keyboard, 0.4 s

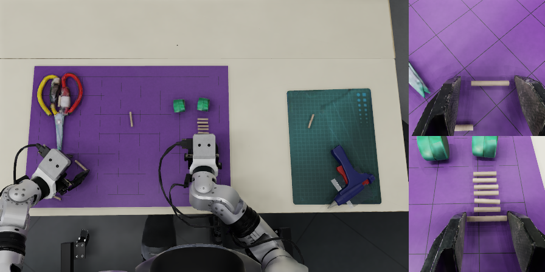R 13 845 140, 0 64 76, 100 -1 1, 36. L -289 844 81, 42 76 50, 77 -1 -64, 49. Camera 864, 2 98 18, 100 -2 0

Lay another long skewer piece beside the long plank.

R> f3 w1 x12 L> a1 f3
